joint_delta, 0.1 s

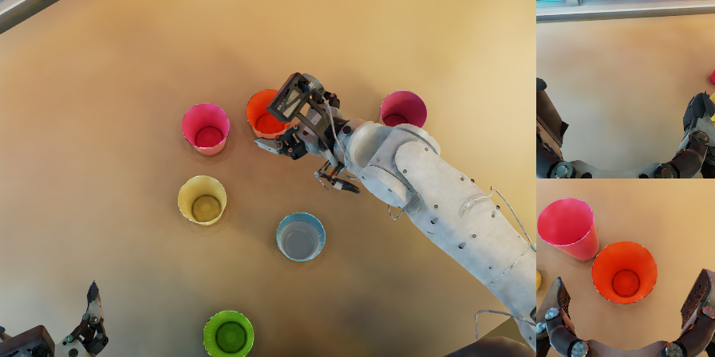R joints -77 -72 79 -92 -73 -9 34, 545 -193 105, 82 29 -50, 34 -94 0, 120. L joints 102 -80 -91 -122 78 -3 -26, 458 243 231, 95 -14 -26, -14 -99 2, 120. Camera 242 32 1184, 20 -13 -97, -56 -83 0

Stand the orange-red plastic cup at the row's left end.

R532483482575485495459500
